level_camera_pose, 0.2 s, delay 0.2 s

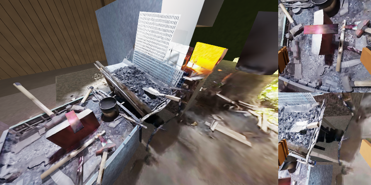R 497 156 167, -2 62 78, 75 53 -40, 68. L -485 172 124, 3 83 56, 75 36 -56, 68. Base. Head 0 38. Camera 845, 0 62 79, 100 0 0
R624539292498562578575553460068 L379543281503583556575536444068 B500500500 E500500

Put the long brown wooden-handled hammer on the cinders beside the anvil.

B519496482
